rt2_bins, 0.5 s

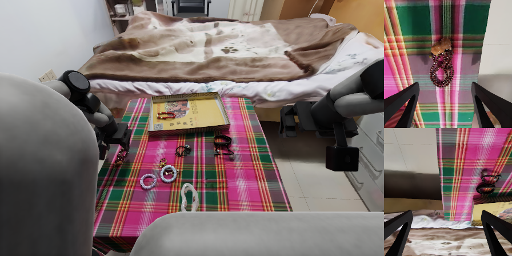R 348 -200 216, 32 -1 -95, 2 100 -1, 89. L 440 329 44, 0 0 -100, 5 100 0, 68. Base. Camera 64 62 528, 70 1 -72, 0 -100 -1

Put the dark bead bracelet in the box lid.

0 128 128 128 128 128 128 2 129 130 110 127 129 133 62 128 128 128
